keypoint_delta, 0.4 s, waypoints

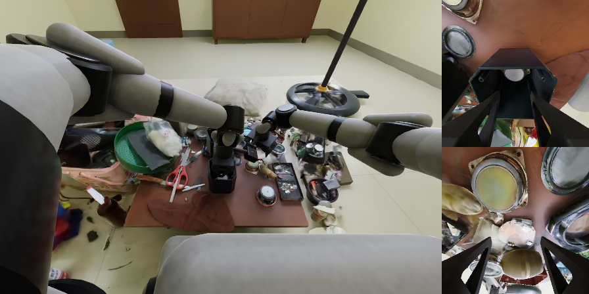R 174 545 511, 6 100 6, -75 0 66, 77. L 4 483 361, -9 100 1, -2 1 -100, 49. Base. Camera 578, 0 72 70, 100 -1 0

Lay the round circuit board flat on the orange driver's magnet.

R500521499503500497496500503 L462464511509500494517501502 B500500499
